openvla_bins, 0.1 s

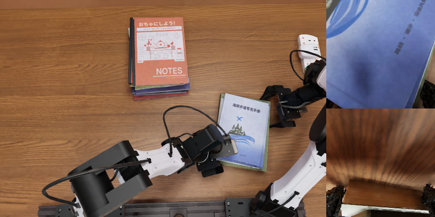R 352 13 927, -47 37 80, 21 93 -30, 89. L 169 140 884, 59 12 80, 23 92 -31, 89. Camera 897, 0 -32 -95

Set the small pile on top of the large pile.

128 126 126 129 129 129 255 127 128 127 127 126 129 255
